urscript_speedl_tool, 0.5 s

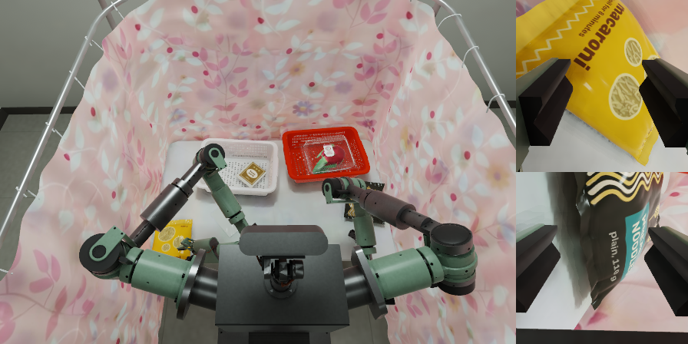R 406 1249 474, 30 51 81, 18 -86 48, 54. L -317 1220 343, -76 64 13, -43 -64 64, 44. Camera 1303, -2 87 50, 100 3 0

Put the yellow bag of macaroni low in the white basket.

speedl(in_tool([0.000, 0.000, 0.000, 0.00, 0.00, 0.00]), a=5) # right
rq_move(63) # right
speedl(in_tool([-0.007, -0.085, -0.035, 0.13, 0.13, -1.20]), a=5) # left
rq_move(102) # left
